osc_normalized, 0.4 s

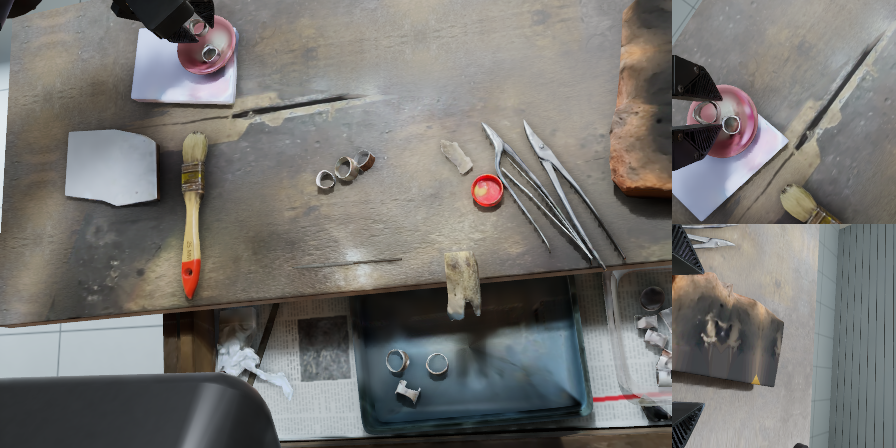R 365 -339 145, 76 22 -61, 25 -97 -3, 103. L 567 260 83, 0 0 -100, -67 74 -1, 21. Camera 142 -202 869, 20 31 -93, 6 -95 -30

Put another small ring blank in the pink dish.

[0.000, 0.000, 0.000, 0.000, 0.000, 0.000, -1.00, 0.043, 0.109, -0.113, 0.004, 0.006, 0.080, 0.83]
